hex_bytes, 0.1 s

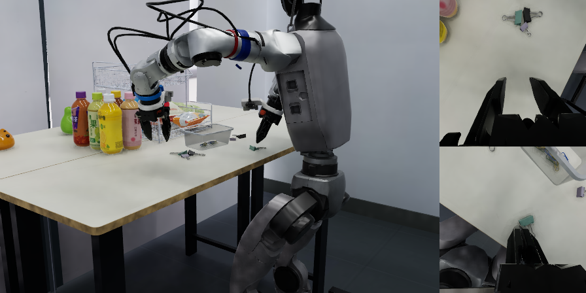R 111 316 1298, -41 91 2, 3 -1 100, 0. L -152 267 1123, 11 94 33, 95 -1 -30, 40. Camera 351, 0 25 97, 100 0 0

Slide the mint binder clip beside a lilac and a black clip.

800800800800800800FFF80780380080080080082D
